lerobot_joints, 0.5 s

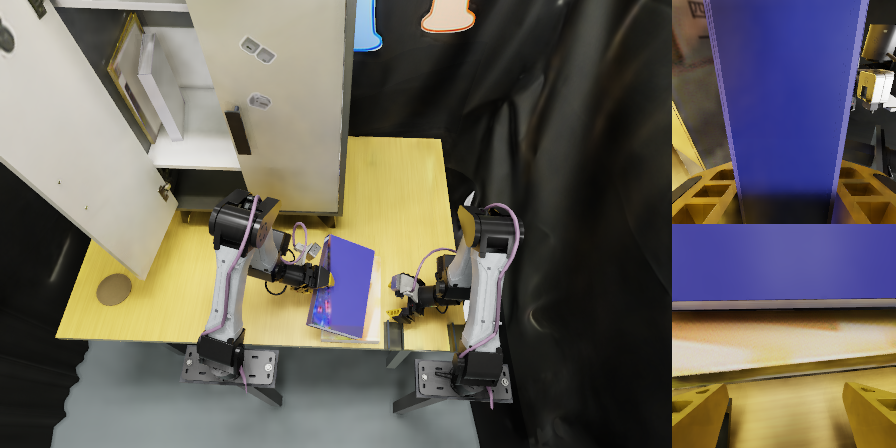R joints 0 145 35 25 -56 -82, 226 -124 57, 5 83 -56, 100 -8 -3, 73. L joints -13 135 35 30 60 -22, 240 59 111, -3 -88 -47, -3 -47 88, 33. Camera -130 30 1160, 47 1 -88, 6 -100 2
{"right_j1.pos": -0.2, "right_j2.pos": 144.5, "right_j3.pos": 35.1, "right_j4.pos": 24.9, "right_j5.pos": -55.7, "right_j6.pos": -81.6, "right_grip.pos": 77, "left_j1.pos": -13.0, "left_j2.pos": 134.7, "left_j3.pos": 35.5, "left_j4.pos": 29.6, "left_j5.pos": 60.2, "left_j6.pos": -21.9, "left_grip.pos": 35}

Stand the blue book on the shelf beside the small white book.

{"right_j1.pos": -0.5, "right_j2.pos": 143.7, "right_j3.pos": 35.1, "right_j4.pos": 24.5, "right_j5.pos": -56.8, "right_j6.pos": -82.1, "right_grip.pos": 77, "left_j1.pos": -8.3, "left_j2.pos": 120.7, "left_j3.pos": 33.4, "left_j4.pos": 11.4, "left_j5.pos": 59.9, "left_j6.pos": -14.7, "left_grip.pos": 0}
